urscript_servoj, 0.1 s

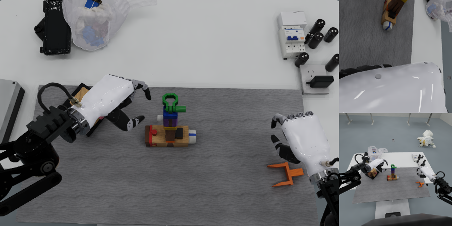R joints 7 -58 50 113 -116 -13 -24, 409 -235 199, 36 61 -70, 84 11 53, 16, tips -55 117 183, -63 160 203, -63 120 151, -83 124 141, -103 129 132. L joints -69 43 -3 -101 68 14 14, 434 64 274, -6 -78 -62, 92 -29 27, 37, tips 36 110 188, 38 182 198, 43 127 147, 64 131 139, 85 135 132. Camera 150 3 977, 36 1 -93, 2 -100 0
servoj([0.1245, -1.0078, 0.8648, 1.9665, -2.0226, -0.2260, -0.4191]) # right
rq_move(211) # right
set_thumb([-0.055, 0.117, 0.183]) # right
set_index([-0.063, 0.160, 0.203]) # right
set_middle([-0.063, 0.120, 0.151]) # right
set_ring([-0.083, 0.124, 0.141]) # right
set_little([-0.103, 0.129, 0.132]) # right
servoj([-1.1965, 0.7563, -0.0557, -1.7607, 1.1954, 0.2423, 0.2369]) # left
rq_move(152) # left
set_thumb([0.036, 0.110, 0.188]) # left
set_index([0.038, 0.182, 0.198]) # left
set_middle([0.043, 0.127, 0.147]) # left
set_ring([0.064, 0.131, 0.139]) # left
set_little([0.085, 0.135, 0.132]) # left

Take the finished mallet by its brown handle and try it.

servoj([0.1157, -1.0294, 0.8349, 2.0142, -2.1718, -0.1804, -0.5318]) # right
rq_move(201) # right
set_thumb([-0.055, 0.118, 0.183]) # right
servoj([-1.1510, 0.7124, -0.0677, -1.7531, 1.1003, 0.2742, 0.3112]) # left
rq_move(136) # left
